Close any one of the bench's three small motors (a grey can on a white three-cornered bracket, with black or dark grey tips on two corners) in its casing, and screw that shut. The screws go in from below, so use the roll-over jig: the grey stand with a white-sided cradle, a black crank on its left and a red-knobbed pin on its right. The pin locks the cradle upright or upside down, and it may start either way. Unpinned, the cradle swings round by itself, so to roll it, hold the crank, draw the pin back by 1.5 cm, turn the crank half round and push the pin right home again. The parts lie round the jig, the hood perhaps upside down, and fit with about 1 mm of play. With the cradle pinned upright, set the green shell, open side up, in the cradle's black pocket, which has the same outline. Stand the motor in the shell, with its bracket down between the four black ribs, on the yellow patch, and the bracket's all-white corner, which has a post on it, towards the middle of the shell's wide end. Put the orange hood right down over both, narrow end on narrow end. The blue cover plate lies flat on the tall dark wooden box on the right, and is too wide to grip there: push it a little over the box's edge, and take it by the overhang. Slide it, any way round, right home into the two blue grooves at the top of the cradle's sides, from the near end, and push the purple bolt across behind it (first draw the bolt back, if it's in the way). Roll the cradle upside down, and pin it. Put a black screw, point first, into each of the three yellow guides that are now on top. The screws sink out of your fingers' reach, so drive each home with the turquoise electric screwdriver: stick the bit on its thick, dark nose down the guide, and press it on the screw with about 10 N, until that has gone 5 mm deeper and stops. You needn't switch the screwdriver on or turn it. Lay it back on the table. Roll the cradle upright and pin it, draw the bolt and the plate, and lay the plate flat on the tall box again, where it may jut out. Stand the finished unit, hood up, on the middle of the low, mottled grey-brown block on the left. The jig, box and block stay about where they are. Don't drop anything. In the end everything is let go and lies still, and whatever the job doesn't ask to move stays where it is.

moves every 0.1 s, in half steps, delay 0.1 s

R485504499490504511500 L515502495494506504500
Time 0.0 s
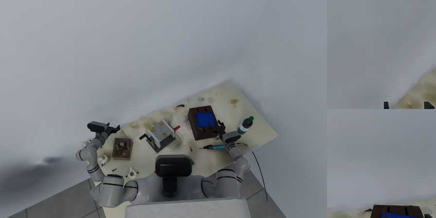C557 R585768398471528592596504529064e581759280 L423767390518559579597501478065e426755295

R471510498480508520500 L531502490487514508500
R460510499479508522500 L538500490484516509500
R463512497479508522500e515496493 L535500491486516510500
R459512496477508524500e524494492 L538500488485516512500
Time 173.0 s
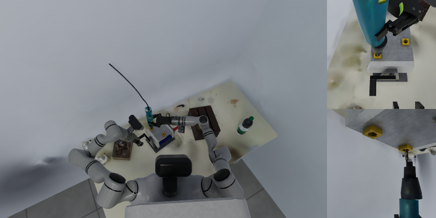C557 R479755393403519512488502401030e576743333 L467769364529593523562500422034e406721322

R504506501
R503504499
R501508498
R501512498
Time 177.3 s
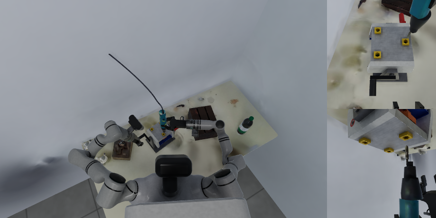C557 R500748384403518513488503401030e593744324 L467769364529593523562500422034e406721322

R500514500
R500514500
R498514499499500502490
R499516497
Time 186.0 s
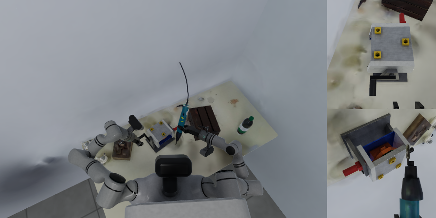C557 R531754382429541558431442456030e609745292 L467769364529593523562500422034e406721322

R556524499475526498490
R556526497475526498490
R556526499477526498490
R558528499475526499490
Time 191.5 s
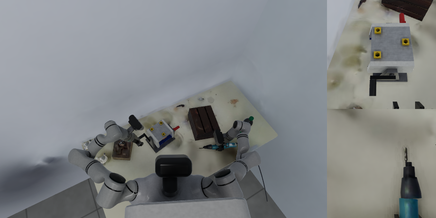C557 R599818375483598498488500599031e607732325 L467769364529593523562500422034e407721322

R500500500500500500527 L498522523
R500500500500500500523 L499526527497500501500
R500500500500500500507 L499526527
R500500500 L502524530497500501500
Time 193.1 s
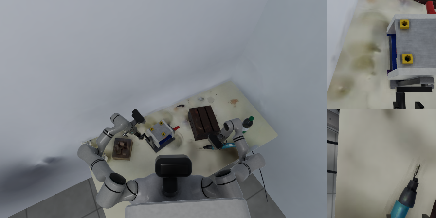C557 R592804374502600509441494580056e611731320 L465787382525595519562500422034e414725327

R480496497510466484500 L502518505
R479496499510466484500 L504516501
R478496501509466486500 L503516499
R478494503509466486500 L500516500
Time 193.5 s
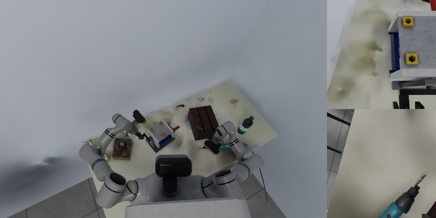C557 R588803374509598516424497565056e611732320 L466790383524595519562500422034e415727327

R475494504510464484500 L500516500
R473492505512464485500 L501516498
R472492507511464487494 L501516498
R472492507509464486494 L500516500
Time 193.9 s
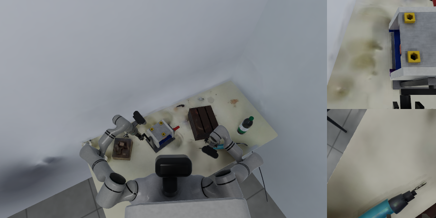C557 R583801374514596526410502543055e610733320 L466793383524595519562500421034e415728326

R471492509509466486494 L500516500
R469490510511466487500e488512504 L503516499
R469490510512466485495e489512502 L503512499
R468492508509466486500 L501506498
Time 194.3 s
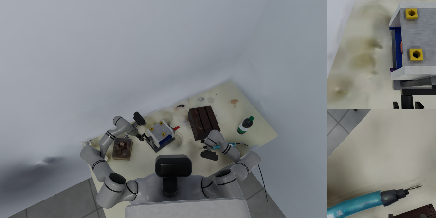C557 R577800376517592536402510520048e609733321 L466795383524595519562500422034e416729326

R469492510508468488495
R475492510510472489500
R478492507507478492500
R487496506504488495500
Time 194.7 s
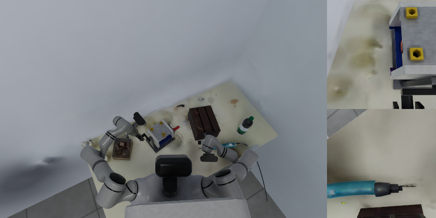C557 R572799377516588544402518500044e608733322 L466796383524595519562500422034e416729326

R489496507503490497500
R486496504504486495500
R485494505505484493500
R487494506505486493500
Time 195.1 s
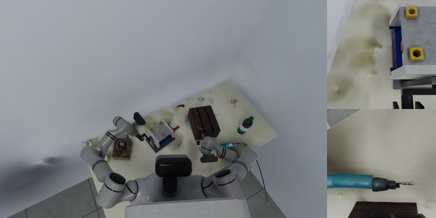C557 R570798378515587548403521492044e607733323 L466796383524595519562500422034e416729326

R487494508506486496500e497506497
R490498505503492499500e498508495
R496500501
hold
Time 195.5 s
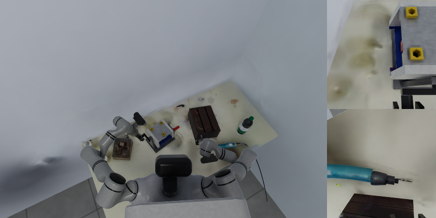C557 R568797379514585550404523487044e607734323 L466796383524595519562500422034e416729326

hold
hold
R486498504505484493500
R473496510509470486500
R464490513511464487500
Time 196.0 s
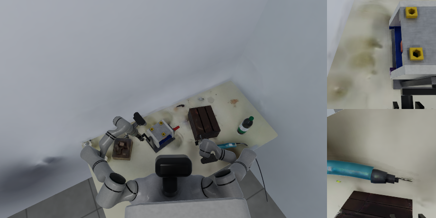C557 R565797379512583555408530475044e606733324 L466796383524595519562500422034e416729326

R466488513511464487500
R470488513512466485495
R469488515512466485495
R467488516511464487500
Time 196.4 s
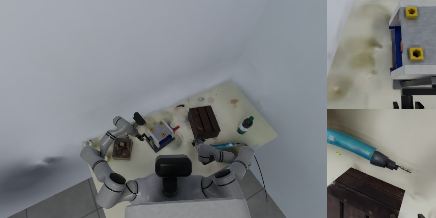C557 R558795382505578563421542455039e606732325 L466796383524595519562500422034e416729326

R469488515511464487500e504494499
R471488515512466485500e504496499
R470492513509468486500
R469490515509466486500
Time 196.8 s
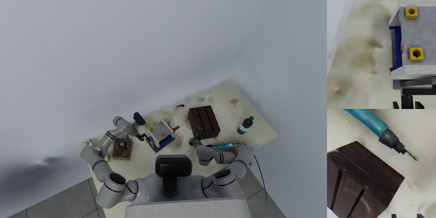C557 R552794384497574568437551442039e607730326 L466796383524595519562500422034e416729326

R473490516512464485500
R475490517512464485500
R477490517512466485500
R479490518512466485500e513480500
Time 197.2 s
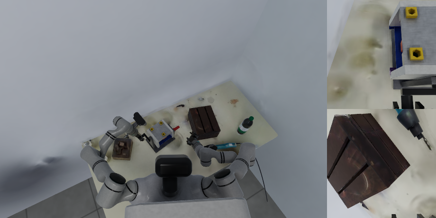C557 R545792387485569571463563432039e609725328 L466796383524595519562500422034e416729326

R478492515510466484500
R479492516509468486500
R479490518511466487500
R481492519512464485500
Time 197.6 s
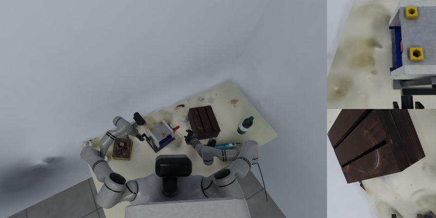C557 R540791390474566571487570430039e611719329 L466796383524595519562500422034e416729326

R481494517510464484500
R481490519510466484500e510476501
R483490519512466485500e509480499
R482496515509468486500
